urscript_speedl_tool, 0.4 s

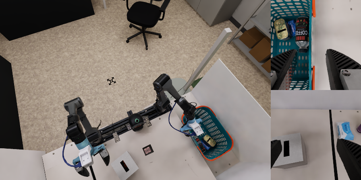R -198 861 -52, 37 62 -69, -89 1 -46, 93. L 408 1091 161, 29 86 -42, -90 10 -42, 47. Camera 1352, 0 91 42, 100 0 0

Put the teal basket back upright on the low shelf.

halt
